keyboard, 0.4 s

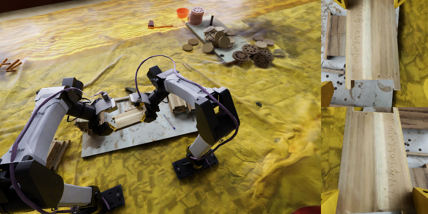R -107 584 365, -67 69 -25, -35 0 94, 74. L -224 547 313, 56 81 17, 35 -4 -94, 94. Camera 740, -2 83 56, 100 3 0

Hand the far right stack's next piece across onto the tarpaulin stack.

R> f1 x41 L> s1
